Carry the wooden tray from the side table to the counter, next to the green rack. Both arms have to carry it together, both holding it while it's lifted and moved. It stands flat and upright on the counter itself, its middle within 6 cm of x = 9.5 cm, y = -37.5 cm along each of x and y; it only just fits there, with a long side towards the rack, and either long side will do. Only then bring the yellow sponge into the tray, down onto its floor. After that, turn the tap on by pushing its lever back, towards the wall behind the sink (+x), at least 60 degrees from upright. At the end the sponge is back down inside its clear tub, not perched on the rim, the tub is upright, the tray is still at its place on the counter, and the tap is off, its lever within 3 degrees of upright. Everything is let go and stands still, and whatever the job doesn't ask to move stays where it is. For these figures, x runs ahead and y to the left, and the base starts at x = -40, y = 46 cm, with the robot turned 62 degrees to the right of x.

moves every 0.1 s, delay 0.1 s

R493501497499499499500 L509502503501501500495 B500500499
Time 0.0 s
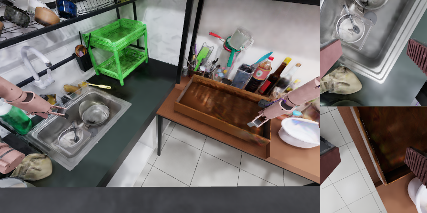C549 R612629345501595530577480561081e641600297 L389628343499595530600501500081e367603295 E500548

R486501494499497499500 L520504507502502500495
R470503488497495498491 L539507513503505499491
R458505482494493497491e481490520 L554509519505507499494e511498511
R450504481494491497489e475488522 L563510521506507499491e515498512
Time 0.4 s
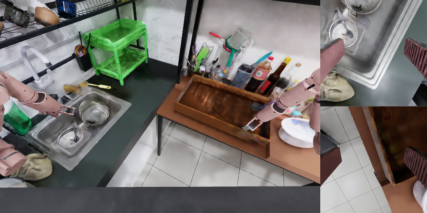C549 R603632341502597525573482565076e635600301 L400630347502594534600500496075e371603297 E500548

R450505479494491496494 L564512522506508499494
R446506478494491497491 L568512522506509499491
R446506478493490497494e456493515 L567512522506508499494
R446506478493490496491e458490514 L568511522507508499491
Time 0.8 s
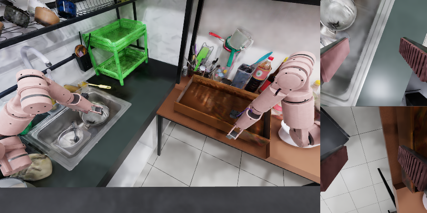C549 R578635330505599514563486577063e617598308 L431635359508590542599499485063e382603303 E500548

R448505478493491496494 L568511522507508499494
R447505477493491497491 L568511522506508499491
R446506477493491497494 L567510522506508499494
R446506477493491497491e457485503 L567510523507507499491
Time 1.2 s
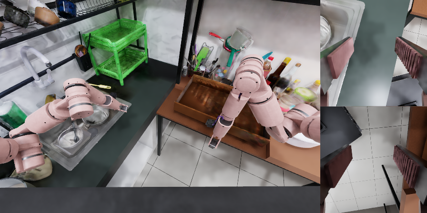C549 R559638321510599505553491584055e599595310 L455640368513586549597498476055e395602305 E500548

R447506477493491497494e458481502 L568510522507507499494
R452505479494492496495 L565509520506508499494
R453505479494492497500 L560508520506507499500
R465503485495494498500 L543506514505505499500e530496495
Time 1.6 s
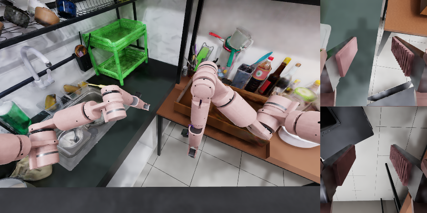C549 R535642310516599495541498591047e580589309 L485645379521581555594499466046e411599307 E500548

R478501490497497499500 L529503508503504500500e522500493
R490500496e494492502 L516501503
R497499499e501494505 L505500500
R500499502 L502499500
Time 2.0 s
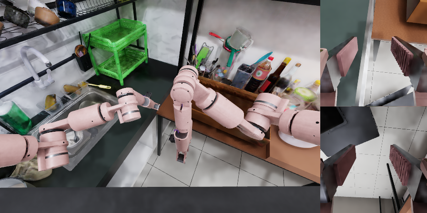C549 R530642307517598494538499592047e573586307 L492646380523580556593499463046e418598306 E500548

hold
L502499500
L502499500
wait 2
B504497499
B509495498
B513493497
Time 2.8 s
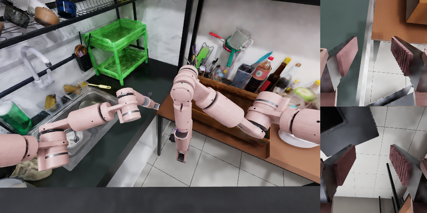C549 R530642308517598494538499592047e574586308 L493646381523580556593500463046e418598307 E500548

B516491496
B517490496
B517490496
B517490496
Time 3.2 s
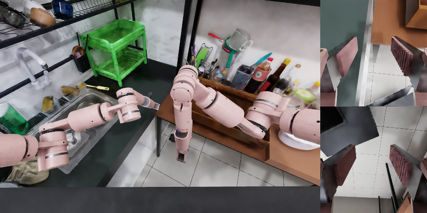C548 R530641309517598494538499593047e573585310 L492645382523580556593500463046e418596308 E500548

B517490496
B517490496
B517490496
B517490496
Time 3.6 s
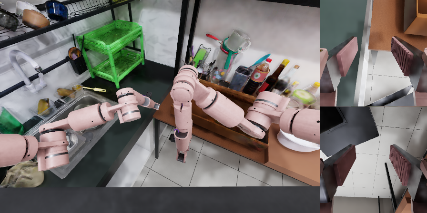C549 R529641305517598493539499592047e573585305 L493645379523579556592500462046e418597305 E500548

B517490496
B517490496
B517490496
B517490496
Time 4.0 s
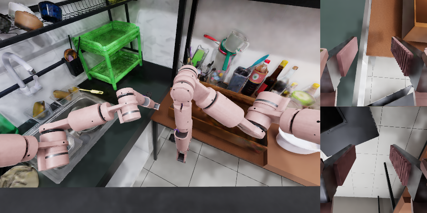C548 R529642309517598494538499592047e573586309 L492646382523579556593500462046e417597308 E500548

B517490496
B517490496
B517490496
B517490496
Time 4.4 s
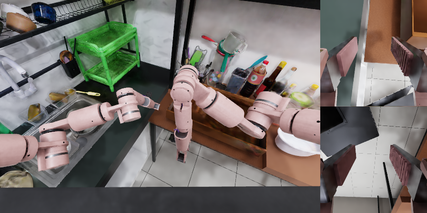C549 R529643308517598493539499592047e573586308 L493646381523579556592500462046e417598307 E500548

B517490496
B517490496
B517490496
B517490496
